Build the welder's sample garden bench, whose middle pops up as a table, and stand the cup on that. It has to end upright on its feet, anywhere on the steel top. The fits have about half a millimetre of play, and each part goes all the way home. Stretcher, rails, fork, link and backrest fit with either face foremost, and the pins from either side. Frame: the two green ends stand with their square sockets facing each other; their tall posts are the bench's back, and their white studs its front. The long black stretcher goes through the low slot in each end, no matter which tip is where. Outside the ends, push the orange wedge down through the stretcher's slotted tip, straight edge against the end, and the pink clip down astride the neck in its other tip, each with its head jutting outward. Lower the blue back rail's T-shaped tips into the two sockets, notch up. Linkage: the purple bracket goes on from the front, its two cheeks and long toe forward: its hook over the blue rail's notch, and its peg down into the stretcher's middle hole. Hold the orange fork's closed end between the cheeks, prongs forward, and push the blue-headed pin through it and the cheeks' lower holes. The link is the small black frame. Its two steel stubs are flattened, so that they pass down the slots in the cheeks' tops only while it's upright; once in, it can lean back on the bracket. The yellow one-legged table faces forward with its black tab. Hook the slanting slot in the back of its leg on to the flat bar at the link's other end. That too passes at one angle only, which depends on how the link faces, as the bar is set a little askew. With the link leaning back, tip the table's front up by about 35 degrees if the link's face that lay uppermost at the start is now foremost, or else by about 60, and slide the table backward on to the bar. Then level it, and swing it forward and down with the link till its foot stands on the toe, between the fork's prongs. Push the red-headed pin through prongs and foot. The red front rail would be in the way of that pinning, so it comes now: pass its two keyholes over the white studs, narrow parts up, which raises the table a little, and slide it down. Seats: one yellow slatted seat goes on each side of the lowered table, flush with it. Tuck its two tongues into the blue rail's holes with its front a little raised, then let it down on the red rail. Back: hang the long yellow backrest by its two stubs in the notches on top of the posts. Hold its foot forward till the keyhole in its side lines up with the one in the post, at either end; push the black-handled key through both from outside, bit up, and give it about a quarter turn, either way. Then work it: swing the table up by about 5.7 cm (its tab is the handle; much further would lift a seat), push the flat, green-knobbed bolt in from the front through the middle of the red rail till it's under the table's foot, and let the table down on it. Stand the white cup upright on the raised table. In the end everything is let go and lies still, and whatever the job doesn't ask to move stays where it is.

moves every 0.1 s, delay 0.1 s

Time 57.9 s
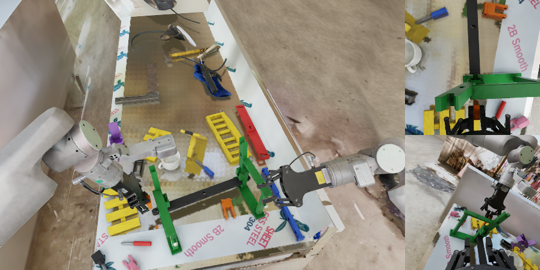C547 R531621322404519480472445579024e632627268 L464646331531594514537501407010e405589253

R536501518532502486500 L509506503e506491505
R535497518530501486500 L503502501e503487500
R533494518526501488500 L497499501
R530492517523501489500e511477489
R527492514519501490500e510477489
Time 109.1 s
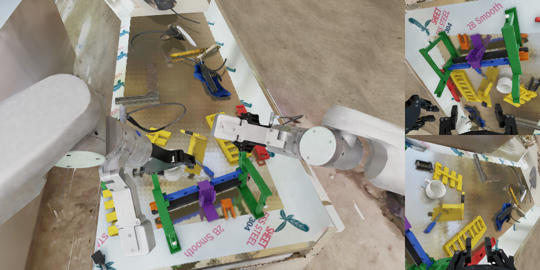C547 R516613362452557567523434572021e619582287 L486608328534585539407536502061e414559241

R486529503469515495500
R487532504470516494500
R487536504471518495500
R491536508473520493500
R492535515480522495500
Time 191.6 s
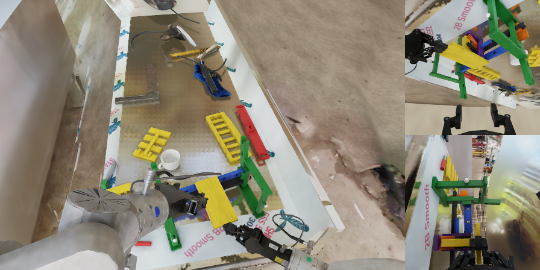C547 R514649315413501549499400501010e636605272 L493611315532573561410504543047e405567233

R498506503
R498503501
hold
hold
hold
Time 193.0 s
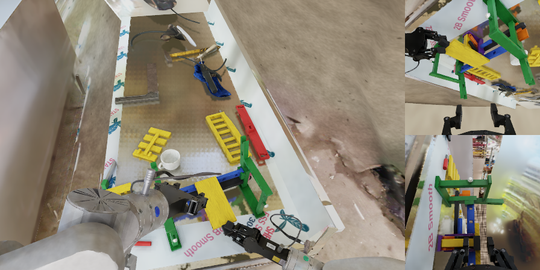C547 R513651316413501549500400500029e635606273 L493611315532573561410504543047e405567233

hold
R508500496 L497499500499504502473
R517499492 L494497500498508504473
R512497481503496499500 L491497502498512506482
R503494473506491497500 L489500501498515507500
R485486468511484496500 L485506500496516508500
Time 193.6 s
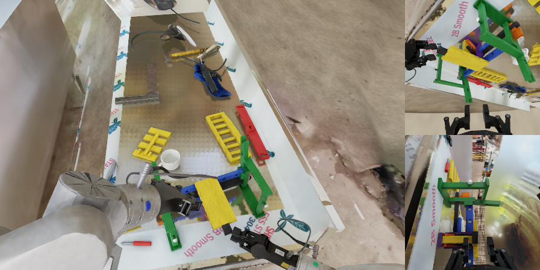C547 R517651312411500546499400498029e638604269 L491610314534576555416499554021e404568234

R472479468516480496500 L482511500494516509500
R467470469523478497500e493497513 L483514500494515508500
R468464471528477498500e491495515 L486515500494514507500
R476464478530479499500 L482521499495516510500
R482464482532479500500 L480526500495519512500e506492504
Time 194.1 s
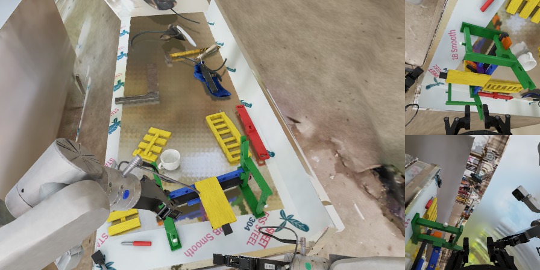C547 R503638293400496508500408460029e636601272 L482616314535586537438492578020e404571237

R490467488533480499500 L476542498492524514500
R494471492533481497500 L470553497490528518500
R500477501533483494500 L468558496490527518500
R504481508534484492500 L473554496492521514500
R512484523533487488500 L481546497494517511500
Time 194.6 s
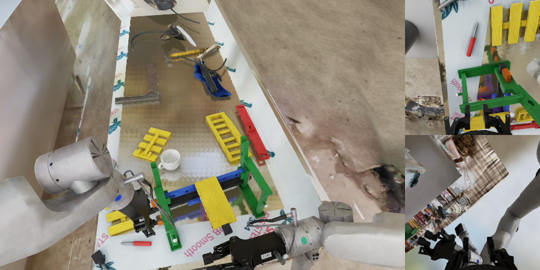C547 R500625288404509472518444419029e632592277 L470638313523596513479492597020e408567242

R518486534533490484500 L484542497494514509500
R525485550530497481500 L488535497495512507500
R529483559526502480500 L490531497496509506500
R531482559521506482500 L493524498497507504500
R531481555516509484500 L495519498498505503500
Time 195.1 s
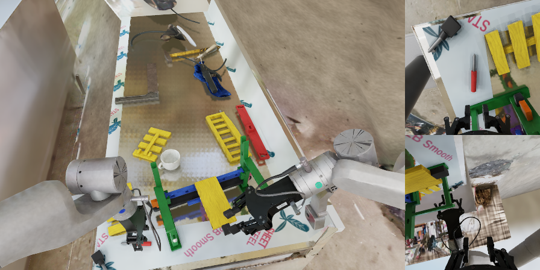C547 R513621309418553478516484403029e630579276 L463656312511599502502498600020e412568249

R529483547511510487500 L497510500499502502500e506496504
R527485541509511489500 L499504500e505494501
R524488533506510491500
R521488527505508493500
R517491521504507495500
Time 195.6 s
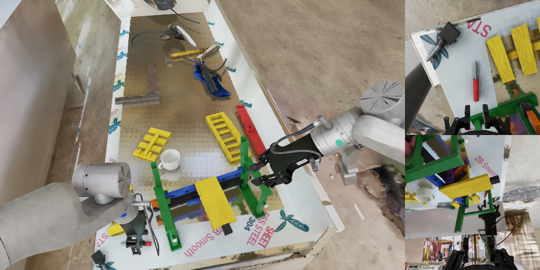C547 R526614329429570500498498400029e629572274 L462660312509600500505500600020e414568251

R513493516503506496500
R508497509502503498500
R503499503
hold
hold
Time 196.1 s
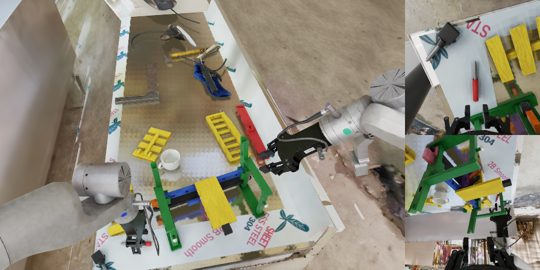C547 R531612335433574508491502400029e629570273 L462660312509600500505499600020e414568251

hold
L501505500
L502510500
L502514499
L502515499
L502515498
L501515498
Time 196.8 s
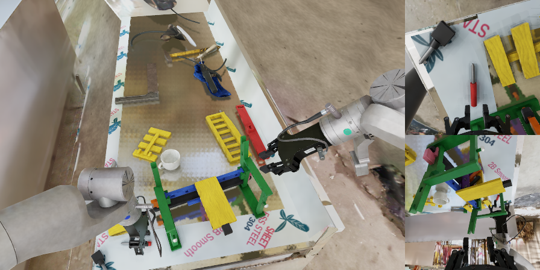C547 R531612335433574508491502400029e629570272 L463665313509600501505499600020e414570253

L501515498
L502515497
L501510497500501500480
L500505497500501500480
L500501498500500500490
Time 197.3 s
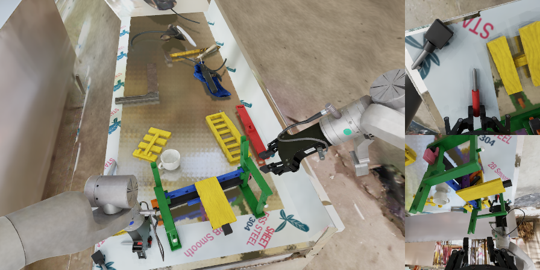C547 R531612335433574508491502400029e629570272 L463671313509600501506499600010e414572255

L500501499500500500490
L500501499500500500490
L500499499
L500496499
L500492499
L500489500
L500487501
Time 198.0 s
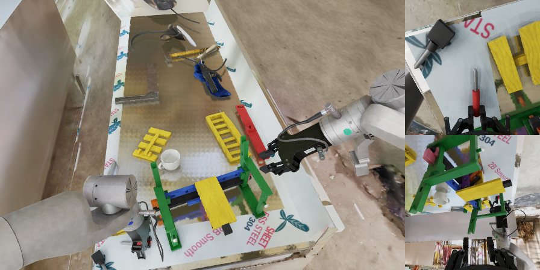C547 R531612335433574508491502400029e629570272 L463670312509600501506499600010e414572255

L500486501
L500490501
L501495501
hold
hold
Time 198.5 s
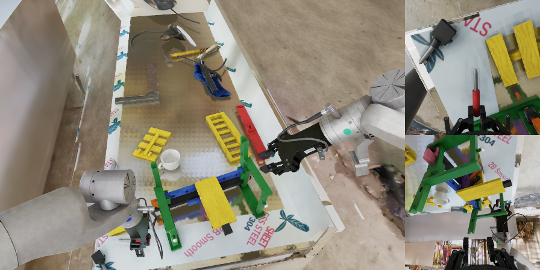C547 R531612335433574508491502400029e629570272 L463665312509600501506498600010e414570253

hold
R508495500
R515490499
R522484498
R525482498
R522483499
R517486499500501500500
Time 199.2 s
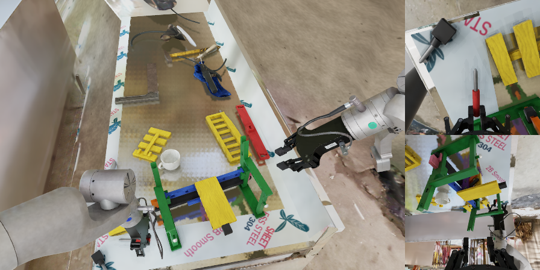C547 R540606334434574508491503400029e632570268 L463665312509600501506498600010e414570253

R509493500
R503497501
hold
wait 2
L499493500
L500485500
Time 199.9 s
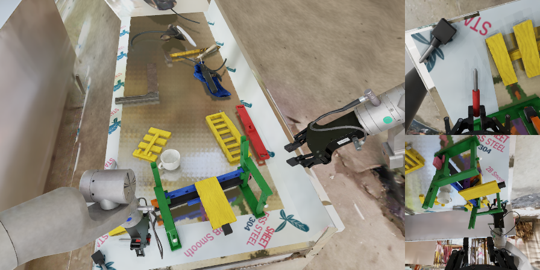C547 R543604334434574508491503400029e633571267 L463665312509600501506498600010e414570253

L500473502
L500466502
L500466503
L500470502
L500472501
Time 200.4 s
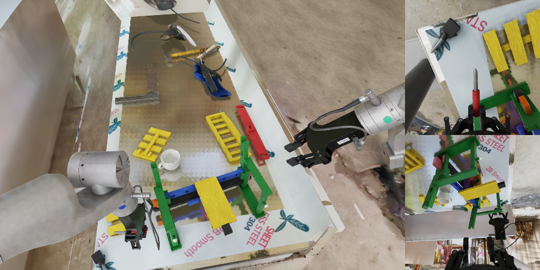C547 R543604334434574508491503400029e633571267 L463651312509600500505499600010e415564249

L500472501
L500468502e509482490
L500464502e511480490
L498477503
L499493502
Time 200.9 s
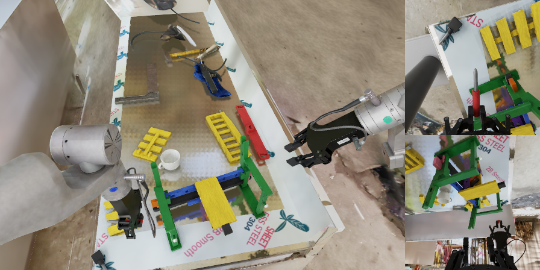C547 R543604334434574508491503400029e633571267 L464637312509600500506499600010e418558245

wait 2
L502501500e500500500
L507501500500501497490e500501501
L515500501500501494490e500501502
L522498504501501491490e500502503
L529496506501500488490e500503504
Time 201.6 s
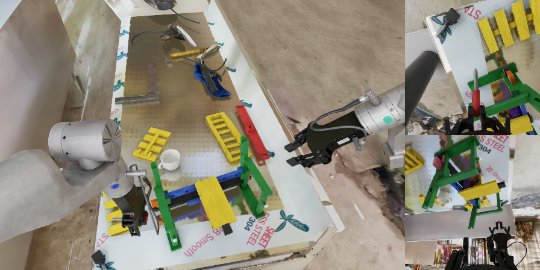C547 R543604334434574508491503400029e633571267 L466635312513599501506498600010e418557245

L534494507501500486490e501503505
L539491508502500484490e501503506
L544487509502499482490e501504506
L548482511501498479490e501505507
L549477513501497477490e501505508
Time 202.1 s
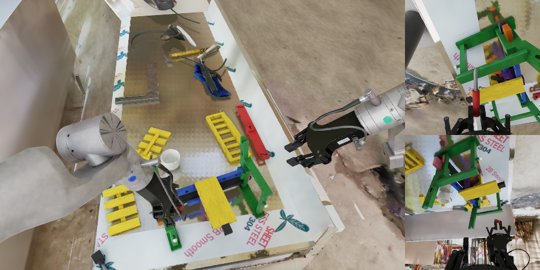C547 R543604334434574508491503400029e633571267 L489629316544590504503494600010e418559247

L549472516502495476490e501505508
L548466518501494475490e501506508
L545460520500492475490e501506509
L540456524500490474490e501507508
L534452527499489473490e501507508
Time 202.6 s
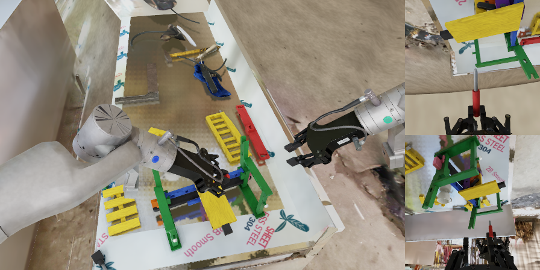C547 R543604334434574508491503400029e633571267 L514610326579560513488494599010e419562251

L526450531497487473490e501507509
L519450534496486474490e501507509
L512452536495485474490e501507508
L504455538493484475490e501507508
L496460539492484477490e501508508
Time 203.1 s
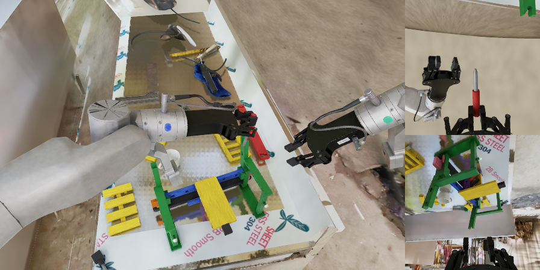C547 R543604334434574508491503400029e633571267 L525582343593517534464513592010e419565255

L490465539491484478490e501508507
L486472538489484479490e501507507
L482479537489485480490e501507507
L480485534489486482490e501507506
L479492532488487484490e501506506
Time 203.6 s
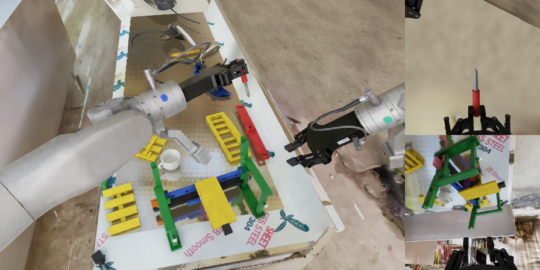C547 R543604334434574508491503400029e633571267 L518566363580490559451546574010e420568258

L481495528489489486490e501505505
L482499524490491488490e501505505
L484502519491492490490e500504504
L487504515492493492490e500504503
L491504510494495495490e500503502
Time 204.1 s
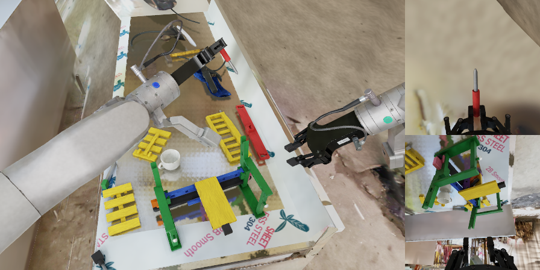C547 R543604334434574508491503400029e633571267 L508564375566486574453569555010e420570260

L495503506497498497490e500502501
L498501503e501501501
L499501502
hold
hold
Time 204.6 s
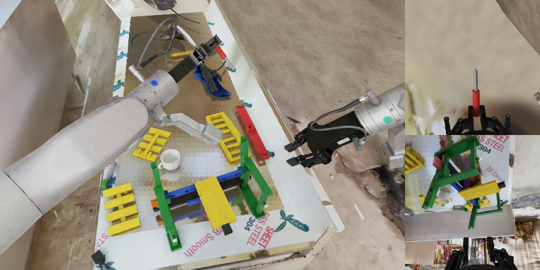C547 R543604334434574508491503400029e633571267 L506564378562486577454574550010e420571261

L500502500
L500502500
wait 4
L500501493498498499490
L500502487497497498490
L501503476495495498490
L500506469492493497490
L502512456489490495490
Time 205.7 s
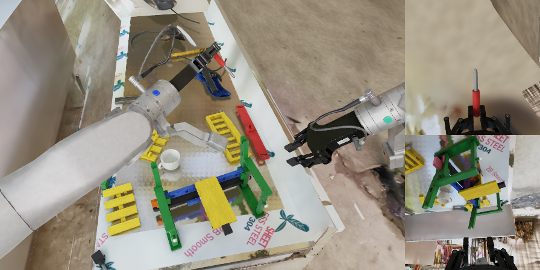C547 R543604334434574508491503400029e633571267 L505567372556490582453579541010e417570257

L501519449487488494490
L504527442484487493490
L501532440482485492490
L502537440481485493490
L502539444481485493490
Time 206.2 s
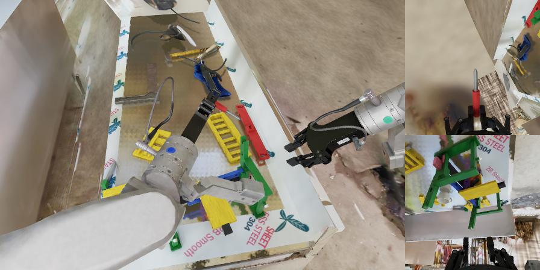C547 R543604334434574508491503400029e633571267 L503582346531512594460592502010e414566249

L505537453484488495490
L506534460486491496490
L502530469488491496490
L497522477492491497490
L492528476490487496490e534459478
